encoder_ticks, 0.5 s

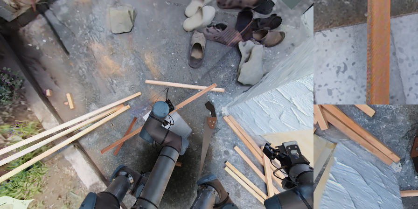R joints 44 -128 110 -95 -71 -41, 371 -283 440, 49 -4 -87, 1 100 -4, 87. L joints 75 -96 125 -120 -91 -148, 420 244 144, 0 0 -100, -72 -69 0, 23. Camera 276 230 1242, 19 5 -98, 23 -97 0
2554,596,3295,967,1237,1583,87,2902,952,3471,688,1018,363,23

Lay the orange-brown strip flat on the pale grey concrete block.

2554,596,3295,967,1237,1583,87,2894,957,3482,675,1018,355,0
